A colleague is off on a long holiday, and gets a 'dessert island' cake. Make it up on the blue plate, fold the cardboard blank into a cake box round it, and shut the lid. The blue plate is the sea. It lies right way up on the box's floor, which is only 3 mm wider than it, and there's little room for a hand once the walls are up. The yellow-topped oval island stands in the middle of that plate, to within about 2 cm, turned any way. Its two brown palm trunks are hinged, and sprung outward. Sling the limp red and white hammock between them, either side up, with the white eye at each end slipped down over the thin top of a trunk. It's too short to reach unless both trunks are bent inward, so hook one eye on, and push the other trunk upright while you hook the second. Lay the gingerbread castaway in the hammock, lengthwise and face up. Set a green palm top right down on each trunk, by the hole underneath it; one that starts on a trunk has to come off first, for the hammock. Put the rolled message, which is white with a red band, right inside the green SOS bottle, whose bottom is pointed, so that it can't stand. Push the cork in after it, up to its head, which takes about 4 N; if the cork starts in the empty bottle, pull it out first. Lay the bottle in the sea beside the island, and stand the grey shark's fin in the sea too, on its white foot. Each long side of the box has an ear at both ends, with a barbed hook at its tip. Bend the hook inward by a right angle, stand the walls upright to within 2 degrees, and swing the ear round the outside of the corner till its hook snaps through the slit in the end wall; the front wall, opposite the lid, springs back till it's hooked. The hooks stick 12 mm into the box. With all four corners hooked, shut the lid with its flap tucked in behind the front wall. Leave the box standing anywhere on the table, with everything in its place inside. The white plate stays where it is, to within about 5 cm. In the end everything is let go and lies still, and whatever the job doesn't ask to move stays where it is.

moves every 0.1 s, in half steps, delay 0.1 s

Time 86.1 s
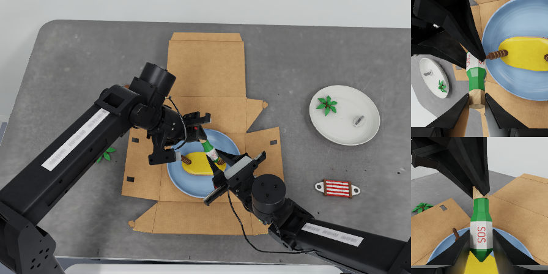C563 R506680327439523576578499563022 L502671333563577507423562514016

R494486500504498504490 L511504483494506497490
R496486502 L511504483494506497490
R496486499 L511504483494506497490
R496486499 L511504483493506499490
R496486499 L511504483493506499490
R494488500 L511504483493506499490
R494488500 L511506483493506499490
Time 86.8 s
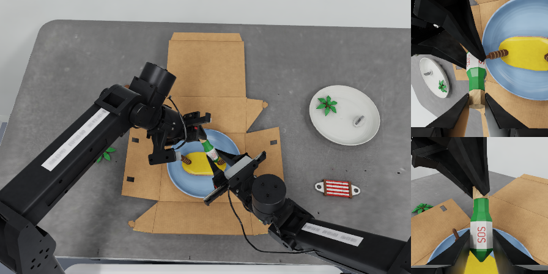C563 R506680327439523576578499563022 L502671333563577507423562514016

R496488499 L511506483493506499490
R496490499 L511506483493506499490
R496490499 L511506483493506499490
R496490499 L511506483493506499490
R496490499 L511506483493506499490
R494488500 L509504484494504497490
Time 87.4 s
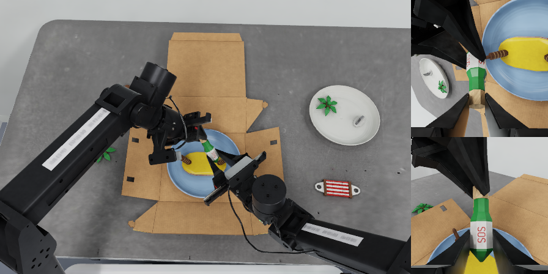C563 R506680327439523576578499563022 L502671333563578506422562514016

R494486500 L508502485494504497490
R494486500 L508502485494504497490
R494486500 L504496490494504497490
R494486500 L500490494494504497490
R494486500 L497488497497504497490
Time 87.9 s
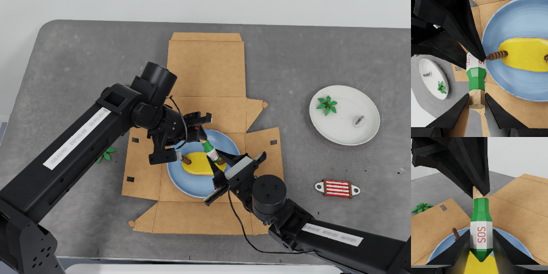C563 R506679327439522576578499563022 L502671333563578505422562514016

R497492500 L494486500
L497492500
hold
hold
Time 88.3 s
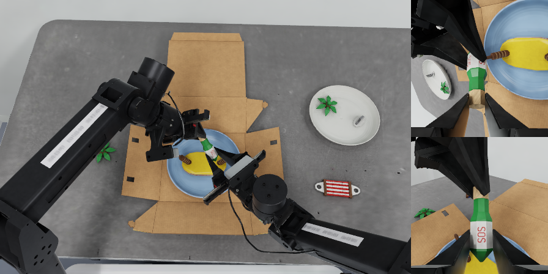C563 R506678327438520576577500564022 L501669333563577504423562514016

R500504500
R500504500
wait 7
L500500500500500500517
L500500500500500500517
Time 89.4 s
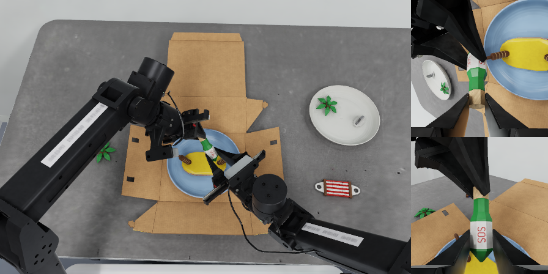C563 R506678327438520576577500564022 L501669333564577503423563514017

L499500501500500500514
R504510498 L493500510
R504510498 L496500510
R503506500 L496498510
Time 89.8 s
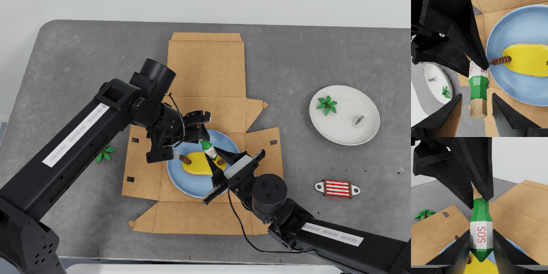C563 R505677327437519576577500564022 L502669331564577500424563514031

R503506500 L493498510
R503506500 L495498509
R503506500 L495500509
R503506500 L495500509
R503506500 L495500509
R503506500 L495500509
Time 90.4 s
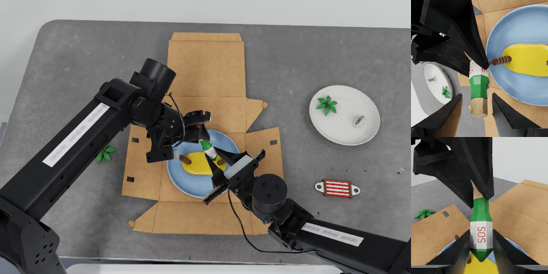C563 R505677327437520575577500564022 L502669331564577500424563514031

L495500509
L495500509
L495500509
L497500506
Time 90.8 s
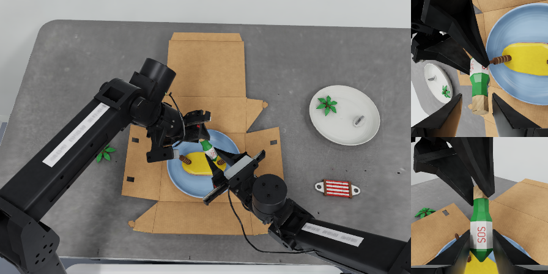C563 R505678327438520575577500564022 L502669332564577501424563514031

L497498503
L497498503
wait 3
R501512496495488490490 L486482509
R503524494491478481490 L474466514
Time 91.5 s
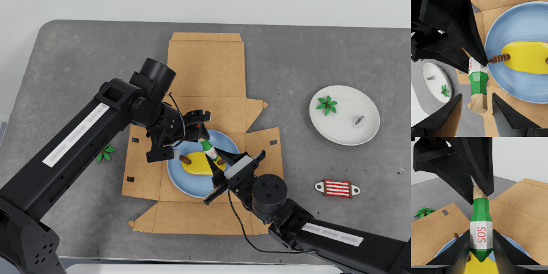C563 R506679327437522574576499565022 L501668332563577502423563515031

R502540486484462467490 L460460515496492499500
R503552479478452456490 L455464508490486496500
R505562474474444452490 L455482496480466490500
R506566470475442450490 L458496486475448483500
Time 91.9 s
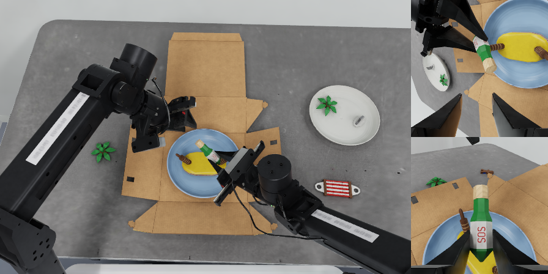C563 R507686326429546553555492583022 L492662335564576506423564503031

R508568467475442450490 L463508488472438480500
R511566467475442450490 L464510492472436480500
R513560468477446454490 L464510495472436480500
R513554468478450459490 L462512495472436480500
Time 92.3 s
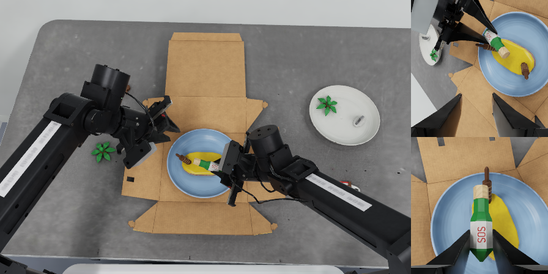C563 R509696323434571523526492596022 L485664331567572518435569468031

R510536474483462471490 L462512495474434481500
R509524478488474481490 L460512493474434481500
R504510484491486492490 L460510493472434480500
R501504490494494497490 L459512495472434480500
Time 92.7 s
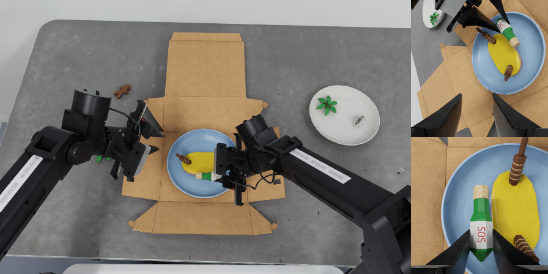C563 R511703320445583504504498600022 L477667328564570533462566435031

R498500493 L457512493472434480500
R497500494 L457512493474434481500
R498500496 L456512492474434481500
R498500496 L456512492472434480500
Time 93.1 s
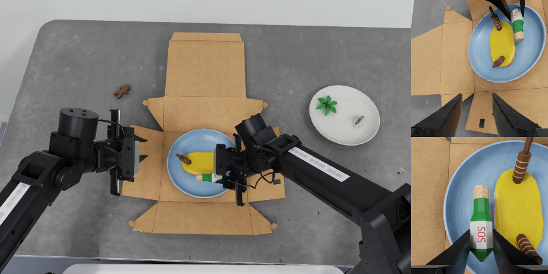C563 R511703319446584502503499600022 L469670325554570546500555416031

R498500496 L456512492472434480500
R497500494 L456514489474434481500
R497500494 L456516486474432481500
R497500494 L456516486474432481500
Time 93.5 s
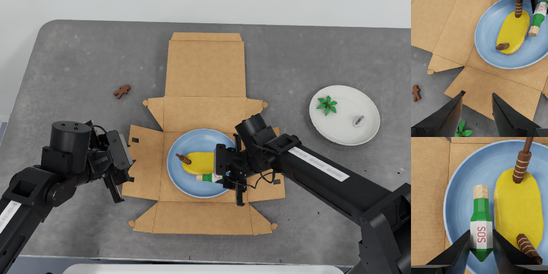C563 R511703319446584502503499600022 L460673322539575554545536418031

R497500494 L456516486474434481500
R497500494 L456516486474434481500
R497500497 L453514487474434481500
L453514487474434481500
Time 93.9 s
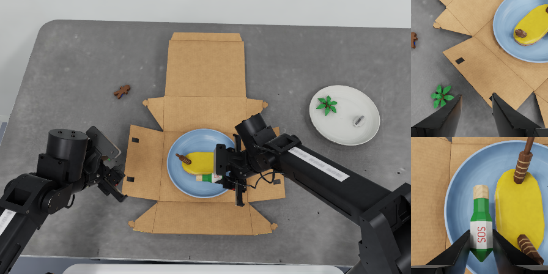C563 R511703319446584502503500600022 L453676320526580554575519436031

L460510488478440483500
L466506490482446484500
L477502495488462489500
L484498499493474493500
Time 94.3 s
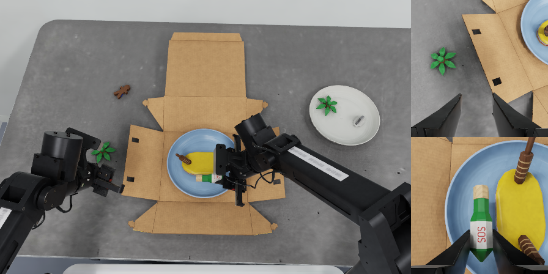C563 R511703319446584501502500600022 L446679317515587547594502467031

L492496503498486496500
L496494504501494499500
L499492507
L499494507
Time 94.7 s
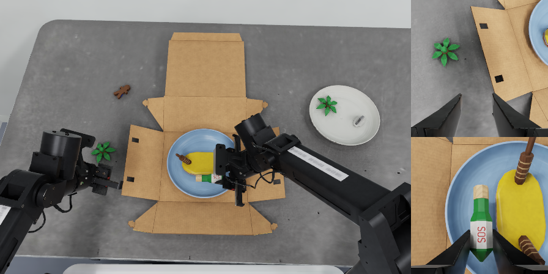C563 R511703319445584501502500600022 L445680316514588546596500472031

L499492507
L500492506
L500492506
L500494506
L499492507
L499492507
L500494506
L500494506
L500492506
L500492506
L499494507
L499492507
L500492506
L500492506
L500494506
L500492506
L499492507
L499494507
L500494506
L500492506
L500492506
R490516499 L500494506
R479534497500502500490 L500494506
R477540498 L499492507
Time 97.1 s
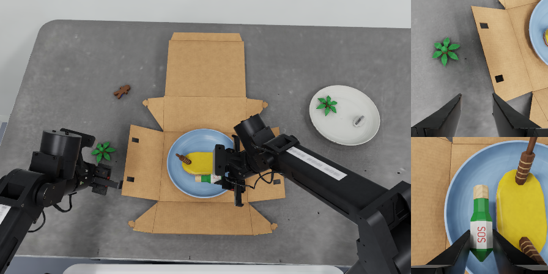C563 R509706318445584500502501600022 L445680316514588546596499473031

R480534504 L499494507
R485524508 L500494506
R489520506 L500492506
R495510506 L500494506
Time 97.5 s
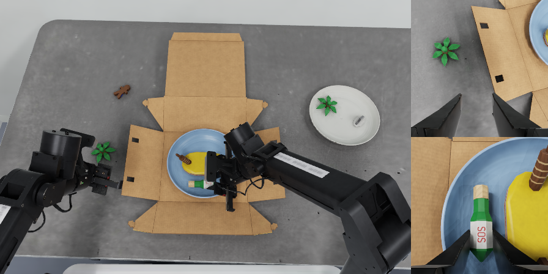C563 R505711318445584500502501600022 L445680316514588546596499473031

R500506506 L500494506
R502504504 L500492506
R503504503 L500492506
R503504503 L500494506
R504504504 L500494506
R504504504 L499494507
R504504504 L499492507
R504504504 L500492506
R504504504 L500494506
R503504503 L500494506
R503504503 L502492507
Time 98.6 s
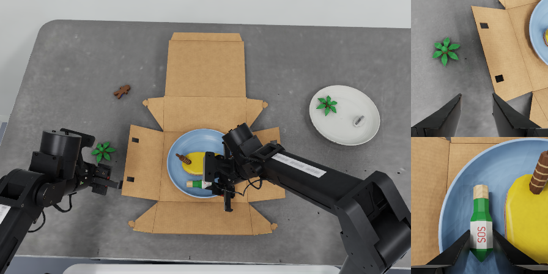C563 R505711318445583501502501600022 L445680316514588546596499473031

R503504503 L502492507
R504504501 L499494507
R504504501 L499494507
R504504501 L500492506
R504504501 L500492506
R504504501 L500492506
R504504501 L500494506
L500494506
L500494506
L500494506
L499494507
L499494507
L500494506
R503502500501502499514 L500494506
R503502500501502499509 L500494506
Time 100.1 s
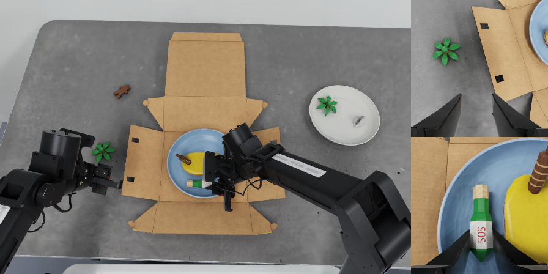C563 R505712318445583502503500600023 L445680316513588546596500473031

R500500500501500499506 L500494506
R495498493 L500494506
R495496493 L500496506
R495496493 L502496504
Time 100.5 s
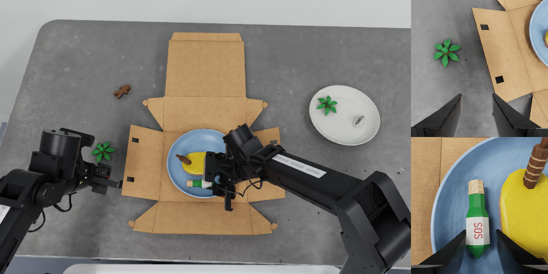C563 R506712319446584504504498600030 L445679317514587547596500473031

R495496493
R494496492
R494496492
R495496493
R495496493
R495496493
R495496493
R495496493
R494496495
R494496495
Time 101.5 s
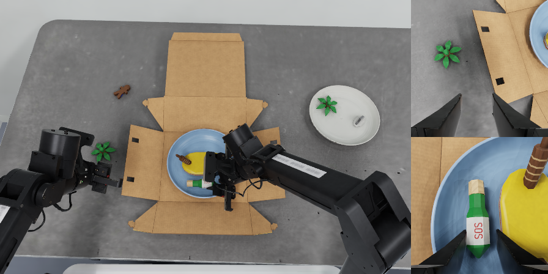C563 R506712319446584504504498600030 L445679317513587547596500473031

R496498496
R496498496
R496498496
R496498496
R496498496
R496498496
hold
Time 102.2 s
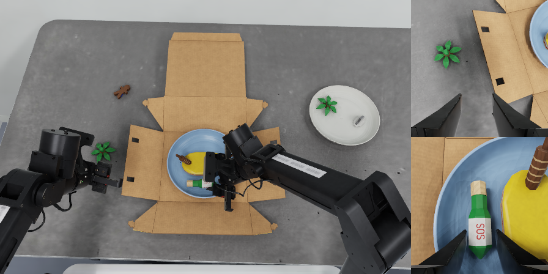C563 R505712319446584503504499600030 L445679317513587547596500473031

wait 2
R511478499
R521458500
R538440505499506501500
R549432512500514500500
